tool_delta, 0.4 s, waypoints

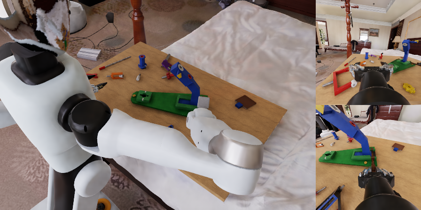R 196 875 804, 15 71 69, 98 0 -22, 18. L -280 805 1012, 71 13 69, 70 -9 -70, 101. Camera 1003, 0 70 72, 100 0 0

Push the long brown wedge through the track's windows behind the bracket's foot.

R507500505500500500482
